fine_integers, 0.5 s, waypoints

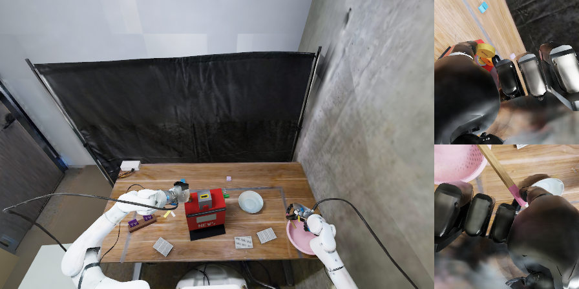R 440 -432 234, 19 51 -84, -76 61 20, 0, tips 10 -153 234, 8 -161 235, 13 -140 144, 30 -147 140, 45 -146 122. L 500 153 395, 60 31 -74, 45 -89 -1, 27, tips -39 140 238, -40 177 238, -17 145 148, 0 151 137, 18 158 128. Camera -85 -9 1340, 71 -4 -71, -5 -100 1
44032,-43221,23374,-10928,24577,5655,0,1028,-15323,23425,761,-16074,23530,1282,-13966,14408,2955,-14700,13959,4511,-14606,12229,49971,15266,39498,-27003,-6393,-10493,2702,-3884,14050,23769,-4016,17741,23815,-1665,14477,14840,-11,15117,13748,1815,15808,12782

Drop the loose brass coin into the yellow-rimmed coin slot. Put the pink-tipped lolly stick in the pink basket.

43490,-53538,15779,-10520,26455,3307,0,1029,-15323,23425,773,-16012,23489,1282,-13965,14408,2955,-14700,13959,4511,-14606,12229,48842,6108,41190,-27282,-3530,-14155,0,-3881,14047,23770,-4009,17722,23809,-1665,14477,14840,-11,15116,13749,1814,15808,12781
